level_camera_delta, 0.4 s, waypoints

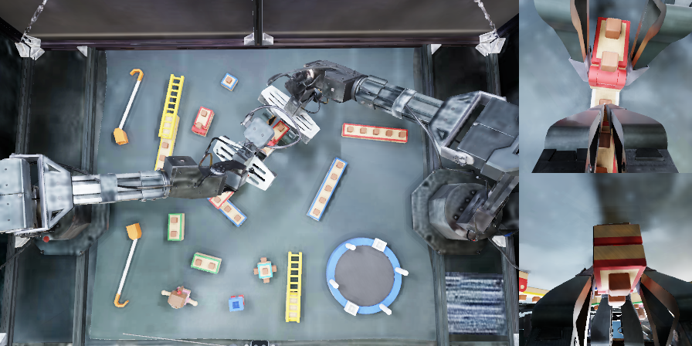R 21 809 172, -36 84 -41, 72 -3 -70, 31. L -5 814 141, 38 83 41, 79 -7 -60, 0. Camera 853, -1 99 11, 100 1 0

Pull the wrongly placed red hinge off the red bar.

R482474494500502507469 L485525492498499507500
